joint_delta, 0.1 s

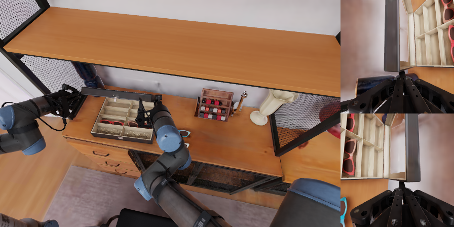R joints -33 -128 -90 4 62 -63, 659 82 228, 79 38 -48, 51 3 86, 0. L joints -65 -104 -129 16 52 103, 640 445 228, 83 -30 -48, -51 -3 -86, 0. Camera 217 -73 855, 52 10 -85, 19 -98 0

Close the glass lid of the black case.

R511506480507495514499 L508509477499492513499
